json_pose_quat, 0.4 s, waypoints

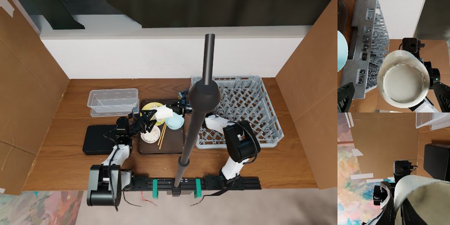R 340 41 261, 10 99 -2, -3 -1 -100, 8. L 302 113 225, 61 -78 -10, 8 -6 100, 90. Camera -140 43 1006, 51 0 -86, -1 -100 0
{"right": {"position": [0.340, 0.041, 0.261], "rotation": [0.700, -0.712, 0.046, -0.024], "gripper": 0.008}, "left": {"position": [0.302, 0.113, 0.225], "rotation": [0.638, 0.697, 0.250, 0.212], "gripper": 0.090}}

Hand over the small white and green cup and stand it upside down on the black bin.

{"right": {"gripper": 0.000}, "left": {"position": [0.314, 0.095, 0.231], "rotation": [0.636, 0.695, 0.243, 0.230], "gripper": 0.091}}
